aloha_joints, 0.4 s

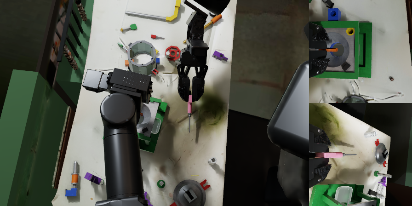R joints 82 -122 -26 -96 -41 -36 29, 275 -162 65, -17 79 -59, 97 23 3, 10. L joints -85 13 -95 -81 167 21 79, 427 -49 148, 0 0 -100, 0 -100 0, 3. Camera 304 198 1105, 8 -29 -96, -97 -26 0
[-1.485, 0.235, -1.665, -1.409, 2.921, 0.361, 1.387, 0.03, 1.434, -2.132, -0.456, -1.667, -0.717, -0.632, 0.505, 0.12]

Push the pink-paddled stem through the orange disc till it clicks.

[-1.484, 0.235, -1.665, -1.409, 2.918, 0.361, 1.387, 0.00, 1.405, -1.976, -0.402, -1.918, -0.694, -0.463, 0.220, 0.00]
